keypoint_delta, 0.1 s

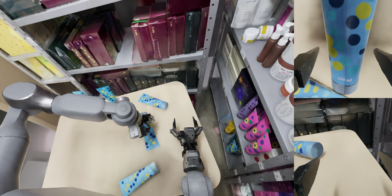R 42 640 272, -1 26 96, 100 -1 1, 88. L -168 701 279, 6 98 20, -97 11 -23, 80. Camera 728, -19 82 54, 97 23 0

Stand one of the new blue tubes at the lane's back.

L501505500537496510459505491
